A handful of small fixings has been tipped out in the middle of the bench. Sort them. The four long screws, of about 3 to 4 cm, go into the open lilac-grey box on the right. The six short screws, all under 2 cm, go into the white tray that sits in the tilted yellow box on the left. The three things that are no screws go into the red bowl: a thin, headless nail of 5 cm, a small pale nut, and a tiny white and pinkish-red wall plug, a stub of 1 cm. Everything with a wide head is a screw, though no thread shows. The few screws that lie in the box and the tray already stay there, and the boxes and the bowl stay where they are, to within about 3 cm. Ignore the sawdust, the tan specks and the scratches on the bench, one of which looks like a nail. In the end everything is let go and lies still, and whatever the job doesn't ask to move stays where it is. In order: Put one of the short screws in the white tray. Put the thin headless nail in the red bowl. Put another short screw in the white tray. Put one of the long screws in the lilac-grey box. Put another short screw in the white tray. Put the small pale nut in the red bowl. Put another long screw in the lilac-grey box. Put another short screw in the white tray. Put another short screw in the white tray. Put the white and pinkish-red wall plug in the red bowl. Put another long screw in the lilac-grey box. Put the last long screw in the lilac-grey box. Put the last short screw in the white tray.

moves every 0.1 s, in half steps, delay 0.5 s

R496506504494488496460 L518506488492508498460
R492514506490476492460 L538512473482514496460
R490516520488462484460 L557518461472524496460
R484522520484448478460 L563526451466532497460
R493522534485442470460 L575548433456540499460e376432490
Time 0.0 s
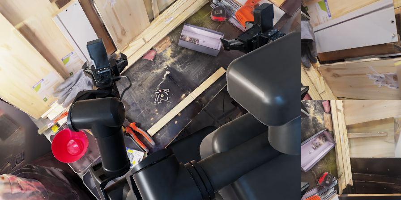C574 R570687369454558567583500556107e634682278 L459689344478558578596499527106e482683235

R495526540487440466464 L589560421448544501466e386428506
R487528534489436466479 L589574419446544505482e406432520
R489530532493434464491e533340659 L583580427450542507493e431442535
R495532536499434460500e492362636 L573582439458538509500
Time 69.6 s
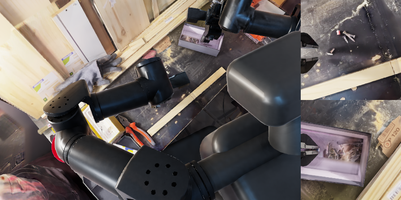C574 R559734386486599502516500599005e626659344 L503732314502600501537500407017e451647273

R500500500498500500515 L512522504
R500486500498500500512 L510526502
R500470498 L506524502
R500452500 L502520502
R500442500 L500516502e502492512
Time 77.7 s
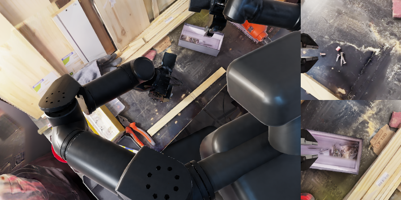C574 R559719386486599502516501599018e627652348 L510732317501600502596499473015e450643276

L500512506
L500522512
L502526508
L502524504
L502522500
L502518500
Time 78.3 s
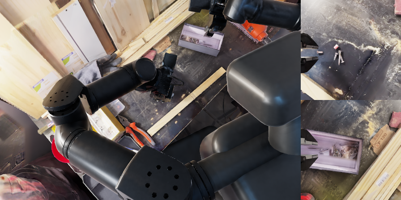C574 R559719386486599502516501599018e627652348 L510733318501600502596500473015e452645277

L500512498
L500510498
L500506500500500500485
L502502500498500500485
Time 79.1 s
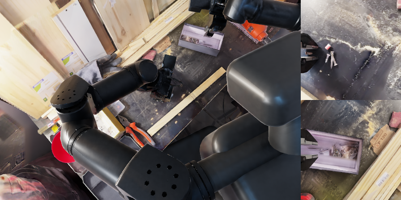C574 R559719386486599502516501599018e627652348 L510740320501600502596500473008e454647278

hold
hold
hold
hold
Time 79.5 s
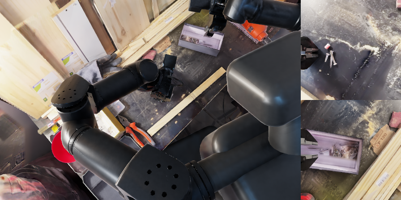C574 R559719386486599502516501599018e627652348 L511740320501600502596500473005e454647278

L496482498502500500495
L494464496504500500495
L480446492516500496495
L468436487528500492495
L464448479528500492495
L468462479526500492495
L480478482518500494495
L488488486510500496495
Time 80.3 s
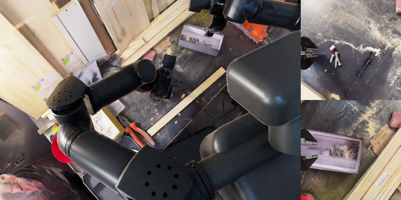C574 R559719386486599502516501599018e627652348 L509734318502600507596500472005e450644273

L496494494
hold
hold
hold
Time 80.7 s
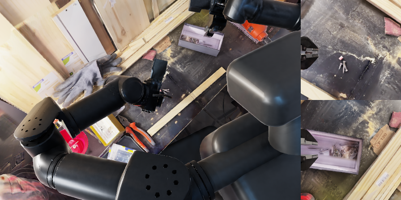C574 R559719386486599502516501599018e627652348 L501725314506597524596501473005e440640259

hold
hold
hold
L482488494502502500495
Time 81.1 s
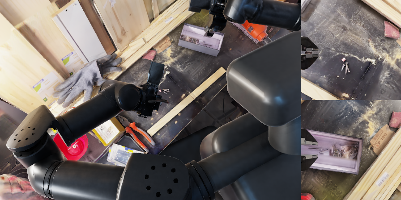C574 R559719386486599502516501599018e627652348 L501725314508596526596500472005e438637253

L462474485502506500495
L430460475502512500495
L409450470504514500495
L387452464506516502495
L379456458506518500495
L373466452504518500495
L373474452504518502495
L381502450504516500495
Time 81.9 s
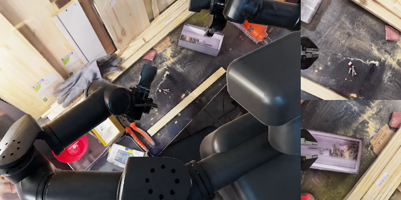C574 R559719386486599502516501599018e627652348 L489718308511596527593499464005e435630242

L387526450504516498495
L427560459498506498495
L468582477
L498566492
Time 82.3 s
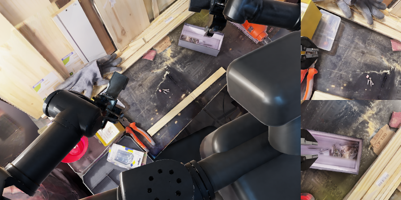C574 R559719386486599502516501599018e627652348 L464711300517594528586500450005e434620221

L502544492
L502522498
L500510498
hold
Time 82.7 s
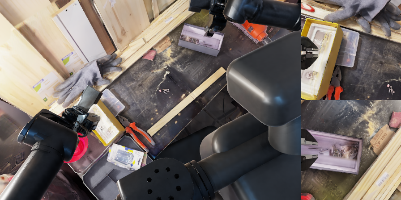C574 R559719386486599502516501599018e627652348 L449720294519594529583500444005e437617211

hold
hold
hold
L500500500500502502517
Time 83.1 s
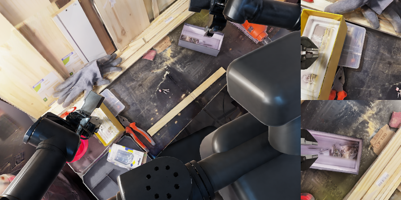C574 R559719386486599502516501599018e627652348 L449726293520594528583499444005e436619214

L500500500500502502517
L500476500500500500513
L498452498
L518428516500504502500
L542420529496510504500
L579446555494520508500
L601478570490526510500
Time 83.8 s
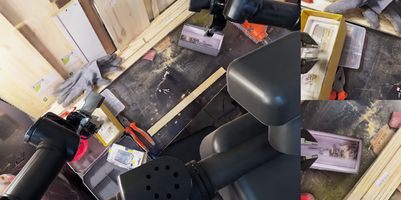C574 R559719386486599502516501599018e627652348 L449725292520594528582499443020e436619214

L617502574488530510500
L613512574490530512500
L611522570490528512500e525566662
L607530568490528512500e547568657
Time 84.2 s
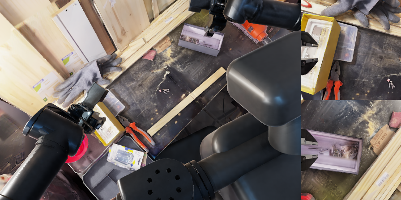C574 R559719386486599502516501599018e627652348 L456713297517596522579500439021e435619220

L611544562490526510500
L607550560490524512500
L589554547492520510500
L571556539494518510500e570512593
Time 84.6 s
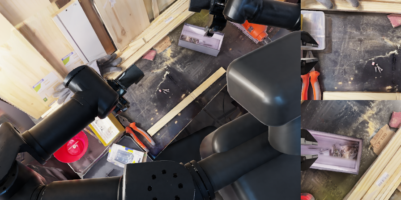C574 R559719386486599502516501599018e627652348 L479715311511599511566501425021e436628249

L542548521496510506500e549496563
L518534518498506506500
L500516508
L502504504
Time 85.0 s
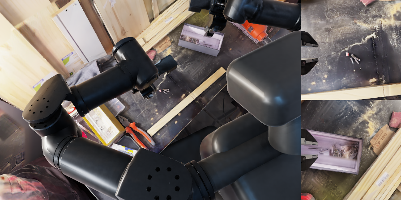C574 R559719386486599502516501599018e627652348 L500725323505600504552500414021e448639275

hold
hold
hold
L504510504
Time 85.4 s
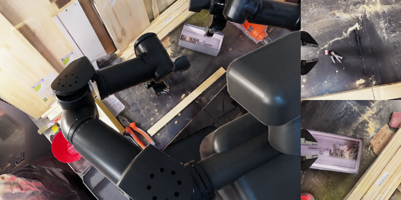C574 R559719386486599502516501599018e627652348 L506733326501600500547500412021e456640286

L510522506
L510526502
L508524502
L504520500e504490510
L502518498e502486510
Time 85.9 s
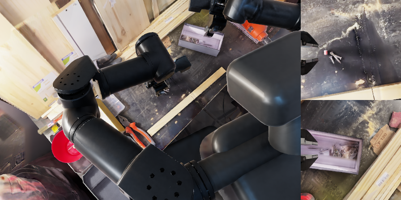C574 R559719386486599502516501599018e627652348 L506733327501600501547500412021e458640287

L492512502
L496508500
L498504500502500500479
L500502500502500500479
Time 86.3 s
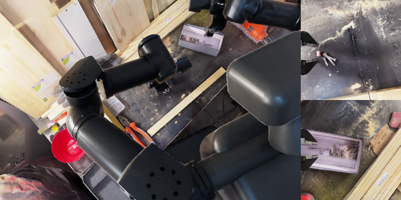C574 R559719386486599502516501599018e627652348 L509738327502600500547499412021e459642288

L500502498500500500489
L500502498500500500493
L500502498500500500493
L500502498500500500493
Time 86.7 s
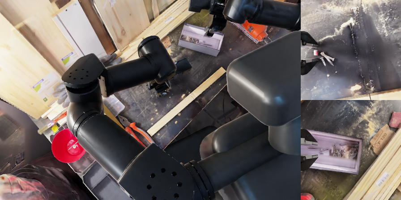C574 R559719386486599502516501599018e627652348 L508740328501600501547500412011e460641289

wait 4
L496482496500500496493
L492462492502500494493
L474442486510500486493
L460436479514500478493
L452450473514498476493
L458464473514500478493
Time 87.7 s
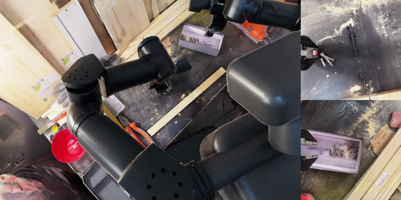C574 R559719386486599502516501599018e627652348 L508739327502600501547500412008e457639286

L468480477508500486493
L478488486504498492493
L492494496
L496498498
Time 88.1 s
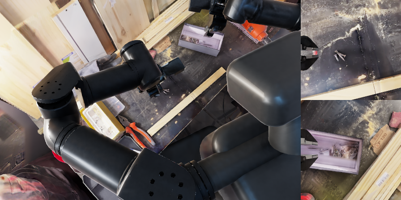C574 R559719386486599502516501599018e627652348 L502728323517598509547500412008e446633275

hold
hold
hold
hold
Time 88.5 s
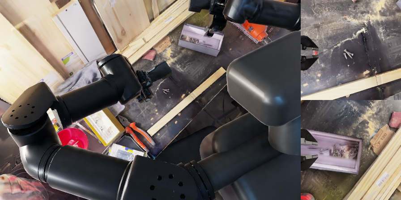C574 R559719386486599502516501599018e627652348 L497725320524596513548500412008e439628264

hold
L482488490
L464478477500498502493
L435466459
L421460445498496504493
R486500480502492502508 L405458436498494506493
R471500462502484504508 L399458432498494506493
R451504433500474504505 L395464428496492504493
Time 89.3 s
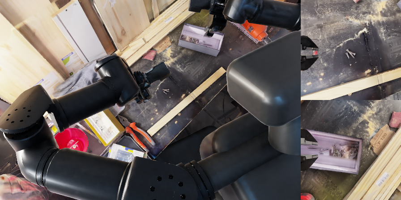C574 R559719386486599502516501599018e627652348 L494723318524596513548500412008e437626258

R439504417500468506500 L397470428498492504493
R424506401498460508500 L395478428498492504493
R422510395498458508500 L397482426496492504493
R420512391498458508500 L393488426496490506493
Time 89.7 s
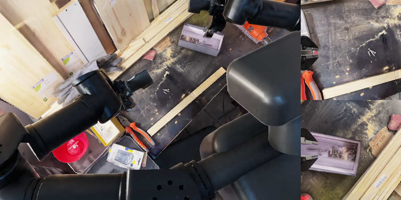C574 R557718382485599502511500599024e627653348 L475715305520597512550500413008e433619238

R420512393498458510500 L391492424498490504493
R422518395498458508500e452502505 L391500424498490504493
R424524395498458508500e444502505 L387508422496490506493e525478456
R435530415498464506500 L409548436496494504493e502480494
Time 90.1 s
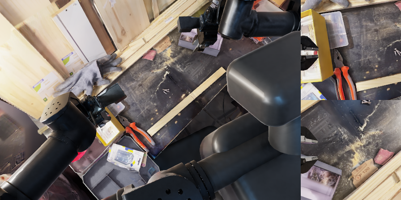C574 R543720364480598497485500599025e623655347 L454710290517598510552500415008e437617212

R447538429498470504500 L429588447496494504493
R467536455498482502500 L469598467494496500493
R482532472498490502500 L492590482
R492520490 L504562496
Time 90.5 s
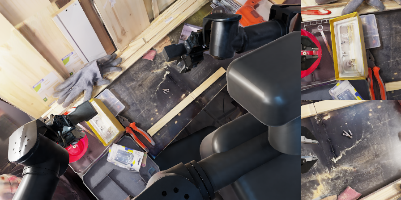C574 R527724342476596488456500590025e615657347 L432709275513599510556501417008e443617198

R500508494 L504542494
L502520498
L502508498
hold
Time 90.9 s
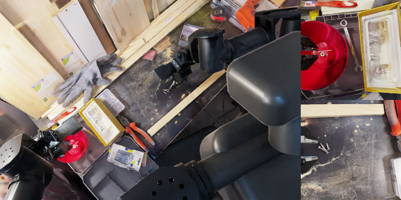C574 R519730332476596484443500582025e608658346 L423726269511599509559501419008e441617201

hold
hold
hold
hold
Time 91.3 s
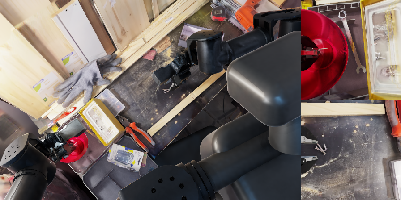C574 R519731332476596483443500582025e607659345 L423731269511599508558500419008e439618206

R494512496 L500500500500500500514
R490522494 L500500500500500500512
R492526492 L500482500500500500509
R496526494 L500466500
R498520496 L496444502
R500516498 L496430504
R500510500 L496434506
R500510500 L496444506
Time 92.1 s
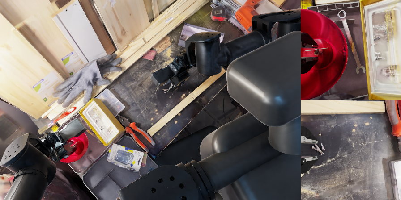C574 R518734331475595483443500582025e606660344 L424731268512599508558499419018e440618204

R500508502 L498464504
R500508500 L496476504
R500504500500500498474 L498488500
R500502500500500498474 L498494500
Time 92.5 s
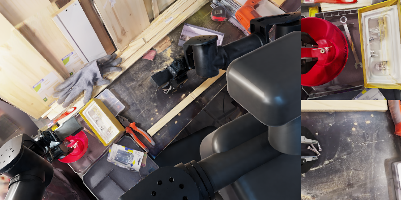C574 R518738330476595483443500582025e606662343 L424719268512599507558499419018e442616199

R502502502500500500485
R504504504
R504504504
R504504502
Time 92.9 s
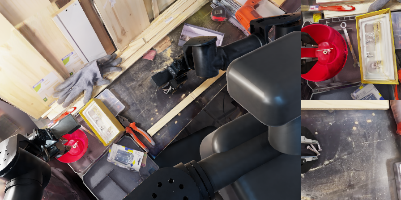C574 R517739330476595483443500582015e606662343 L424714269512599508559500419018e444615196

R504504502
R504504502
R504504502
R504504502
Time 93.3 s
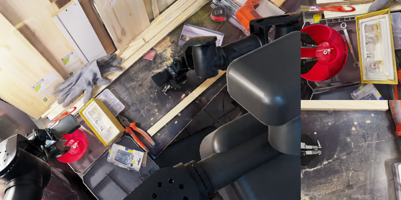C574 R517738330475595483442500582004e606662343 L424714269512599508558500419018e444615196

R504504502
R504504502
R504504502
R504504502
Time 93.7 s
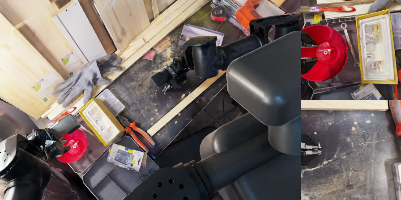C574 R517738330475595483442500582004e606662343 L423714269511599508558500419018e444615196

R506486506500504498496
R508468508500506500496
R516448522498514504500
R525440534496522508500
R529452538496526510500
R529468534494524508500
R520484522494516504500
R512490514498512504500
R506496504
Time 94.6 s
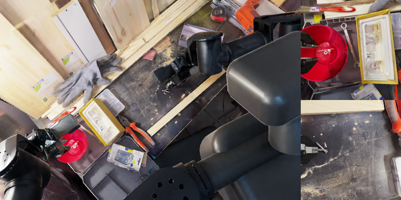C574 R520730334472595485451500587000e610661344 L423714269511599508558500419018e444615196

R504500498
hold
hold
hold
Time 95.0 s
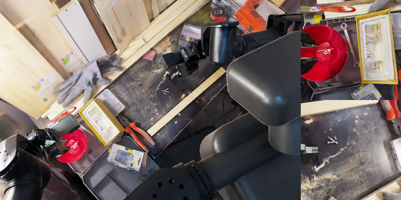C574 R524725340466593487462499593000e618662343 L423714269511599508558500419018e444615196

hold
R514498498
R528498496
R544500493
R554500491
R552502493
R544502493
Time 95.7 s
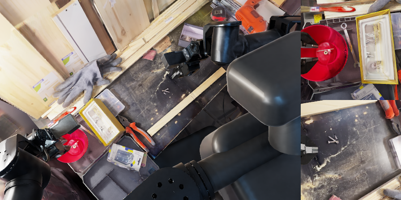C574 R526725339465593486463500593000e621662342 L423714269511599508558500419018e444615196

R528500496
R516500496
R506500498
hold
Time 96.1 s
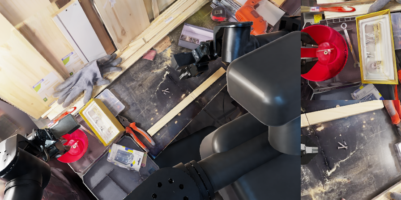C574 R535725338465593487463500593000e628661341 L423714269511599508558500419018e444615196

hold
hold
R486502496502488492514
R472506494506480484511
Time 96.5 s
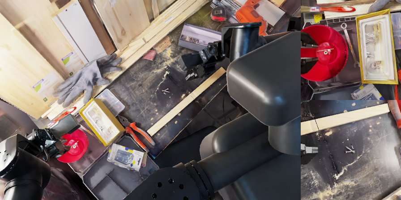C574 R539725337465593487463500593000e632660340 L423714269511599508558500419018e444615196

R448508499516468476508
R436512497522458472500
R432512499524456474500
R438516503524460476500
R454516505520472484500
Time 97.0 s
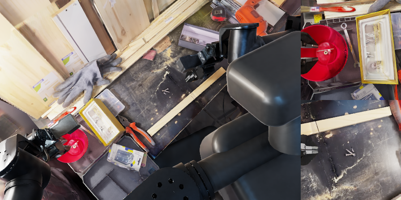C574 R537726336472595485457501590009e625658343 L423714269511599508558500419018e444615196

R470516505514482490500
R488512504506492494500
R494504504
hold
